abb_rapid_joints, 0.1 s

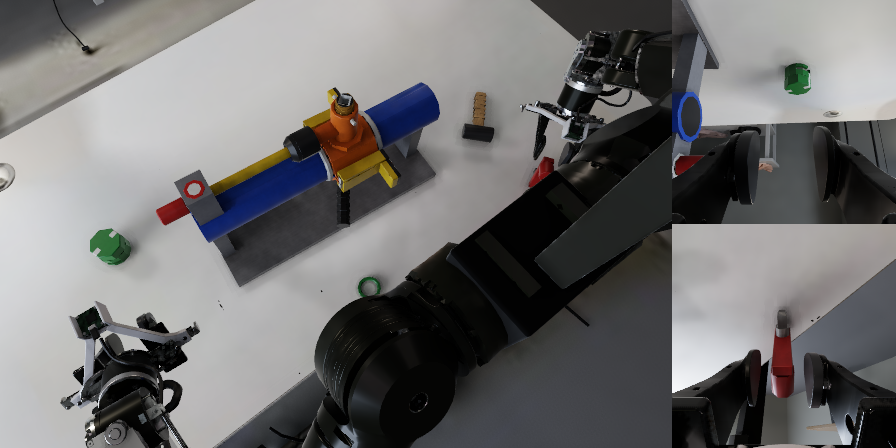R joints 25 69 -65 58 -60 26 74, 128 -384 64, -34 47 -82, -81 -58 1, 42. L joints 41 -54 -45 116 -63 -7 54, 229 367 221, 71 -4 -71, 6 100 0, 38. Camera -6 206 852, 30 -21 -93, -58 -82 0
T_ROB_R: MoveAbsJ [25.4,68.9,-64.9,58.0,-60.0,25.9,73.8], vmax, fine, tool0;
T_ROB_R: g_MoveTo 41.6;
T_ROB_L: MoveAbsJ [41.1,-54.0,-45.2,116.3,-63.0,-6.9,54.0], vmax, fine, tool0;
T_ROB_L: g_MoveTo 38.0;

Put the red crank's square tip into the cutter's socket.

T_ROB_R: MoveAbsJ [25.4,68.6,-65.2,58.2,-60.2,26.0,73.7], vmax, fine, tool0;
T_ROB_R: g_MoveTo 42.3;
T_ROB_L: g_MoveTo 39.1;
